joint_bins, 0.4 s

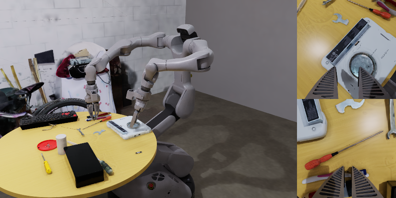R joints 4 -16 -116 -47 36 -34 64, 373 -150 27, 1 6 -100, 99 -16 0, 18. L joints -4 65 98 -117 -103 63 18, 229 163 75, 22 -22 -95, -70 -72 0, 60. Base. Camera 959 1580 816, -48 -81 -34, -86 51 0

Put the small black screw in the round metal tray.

130 130 118 129 139 130 125 40 122 133 132 139 223 138 24 115 128 128 128
